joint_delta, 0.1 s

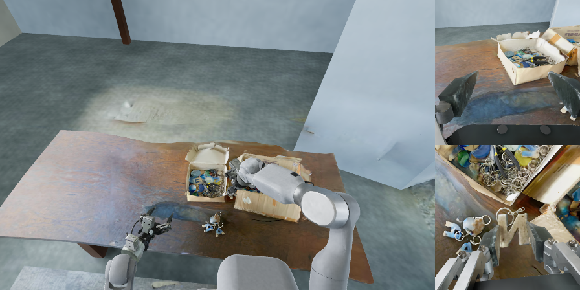R joints -109 -87 63 80 139 -42 -10, 567 37 159, 20 22 -96, 73 -68 0, 37. L joints 96 -60 -72 -135 -41 33 23, 420 338 199, 93 -25 -26, -26 -97 0, 88. Camera -52 79 1188, 67 4 -74, 9 -100 3

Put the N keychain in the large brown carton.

R494521474478452500452463
